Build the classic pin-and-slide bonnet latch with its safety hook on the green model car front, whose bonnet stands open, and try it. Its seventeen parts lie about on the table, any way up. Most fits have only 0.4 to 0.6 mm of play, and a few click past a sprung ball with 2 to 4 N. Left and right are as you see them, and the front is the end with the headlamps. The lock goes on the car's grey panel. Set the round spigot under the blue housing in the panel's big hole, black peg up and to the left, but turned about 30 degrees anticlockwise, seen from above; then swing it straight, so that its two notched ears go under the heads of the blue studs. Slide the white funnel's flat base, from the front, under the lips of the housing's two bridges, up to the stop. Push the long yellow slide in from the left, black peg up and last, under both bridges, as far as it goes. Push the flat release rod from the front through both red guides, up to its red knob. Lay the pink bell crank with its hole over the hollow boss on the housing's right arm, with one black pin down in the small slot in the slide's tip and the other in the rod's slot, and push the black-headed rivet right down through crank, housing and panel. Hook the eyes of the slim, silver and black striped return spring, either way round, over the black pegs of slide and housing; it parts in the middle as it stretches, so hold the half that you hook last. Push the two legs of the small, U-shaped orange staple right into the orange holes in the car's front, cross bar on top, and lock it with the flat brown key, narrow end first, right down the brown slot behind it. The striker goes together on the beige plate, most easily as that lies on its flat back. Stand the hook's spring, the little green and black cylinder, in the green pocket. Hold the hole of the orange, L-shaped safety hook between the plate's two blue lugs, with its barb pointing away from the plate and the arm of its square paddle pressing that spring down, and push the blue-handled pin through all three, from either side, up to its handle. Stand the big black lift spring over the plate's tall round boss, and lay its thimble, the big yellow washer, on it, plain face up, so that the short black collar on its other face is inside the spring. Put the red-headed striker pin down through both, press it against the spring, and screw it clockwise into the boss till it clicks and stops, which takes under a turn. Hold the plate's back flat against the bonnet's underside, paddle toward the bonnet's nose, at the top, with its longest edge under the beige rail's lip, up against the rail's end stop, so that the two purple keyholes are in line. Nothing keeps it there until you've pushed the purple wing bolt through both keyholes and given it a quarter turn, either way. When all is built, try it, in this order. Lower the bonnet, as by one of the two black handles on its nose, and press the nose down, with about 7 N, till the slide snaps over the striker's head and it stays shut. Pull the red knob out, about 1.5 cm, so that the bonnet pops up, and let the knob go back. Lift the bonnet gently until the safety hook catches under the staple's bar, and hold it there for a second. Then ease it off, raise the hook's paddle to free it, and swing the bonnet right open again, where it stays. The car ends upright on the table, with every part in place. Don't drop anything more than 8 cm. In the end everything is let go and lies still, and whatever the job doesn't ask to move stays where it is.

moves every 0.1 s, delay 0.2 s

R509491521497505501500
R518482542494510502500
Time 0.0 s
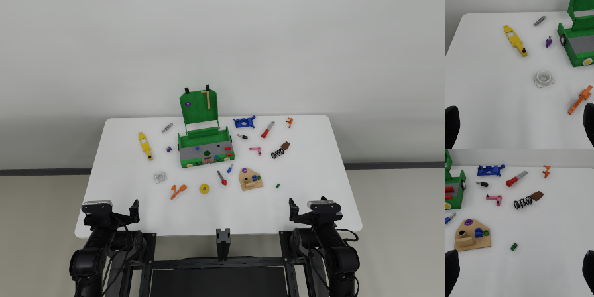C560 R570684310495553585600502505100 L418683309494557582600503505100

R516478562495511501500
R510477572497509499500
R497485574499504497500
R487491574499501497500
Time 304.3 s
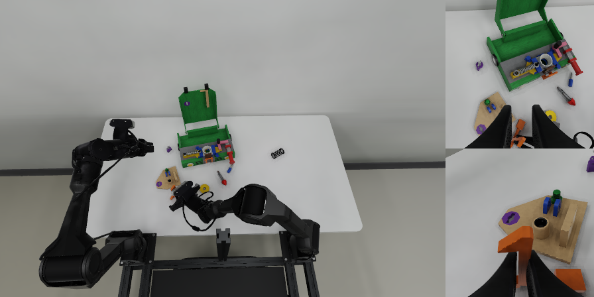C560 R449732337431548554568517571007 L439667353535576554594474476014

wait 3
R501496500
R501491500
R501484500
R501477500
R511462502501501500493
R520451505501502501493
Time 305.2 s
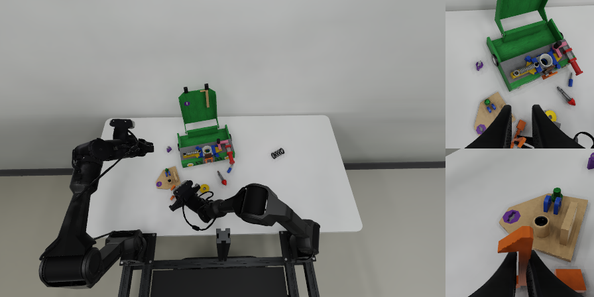C560 R449731336432550553568518571007 L439667353535576554594474476014

R540450508499504502493
R554454511497505502493
R564460512495506502493 L520516502499503503500
R566462511495506502493 L539532503497505506500
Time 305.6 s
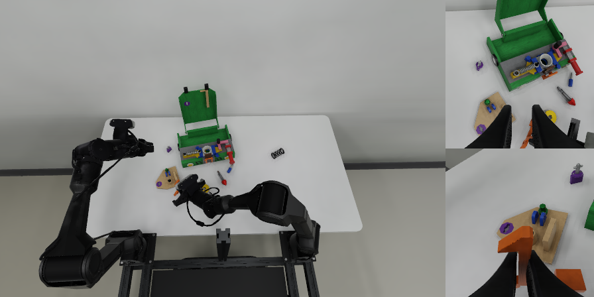C560 R457719338433551554571521568007 L439667353535576554594474476014

R565461510496505503493 L553545505496506508500
R565461509496504502493 L555551507495506508500
R565462509496505502493 L556552508496506508506
R565463509495505502493 L557551507496506508506
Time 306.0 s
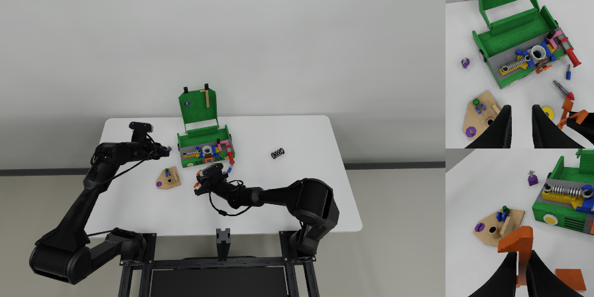C560 R480707342437555555576528559007 L452676353533580550593480471014

R565463509496505501493 L558551507496507508507
R565464508495505500493 L558551506496507509505
R565464507495506499493 L559549506497507508506
R565464506495507499493 L560546507498507507500
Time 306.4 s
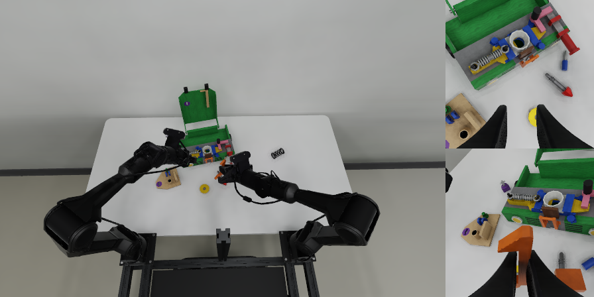C560 R503695346440558555579535550007 L470693355528586542593487465022

R564461507495508498493 L560546506498508507506
R563457508495509498493 L561547506497508507505
R562456508494511496493 L558550506497508507500
R562455507494512495493 L555552506497507507500
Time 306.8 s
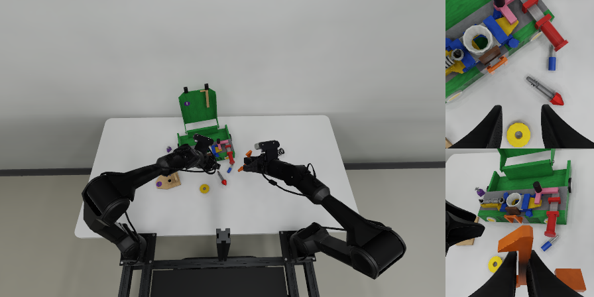C560 R525685349447564555585540536007 L490709357523591536590494457030

R562456506493514495493 L538551506498505505500
R561456505492515494493 L524549506499503503500
R539469502496509496493 L511532504
R518484501498504497493 L507515502
